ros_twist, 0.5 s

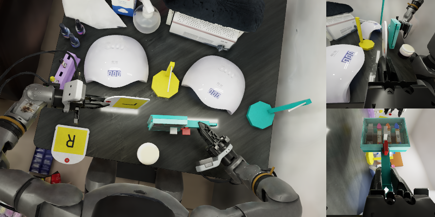R 231 -150 88, 64 77 -7, 13 -2 99, 18. L 244 121 110, 13 -94 -31, -97 -18 14, 3. Camera 146 30 859, 15 -9 -99, 17 -98 11

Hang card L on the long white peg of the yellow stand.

right_twist: {linear: {x: 0.000, y: 0.000, z: 0.000}, angular: {x: 0.00, y: 0.00, z: 0.00}}
right_gripper: {position: 0.000}
left_twist: {linear: {x: 0.031, y: -0.091, z: 0.038}, angular: {x: 0.59, y: 0.04, z: -0.26}}
left_gripper: {position: 0.000}
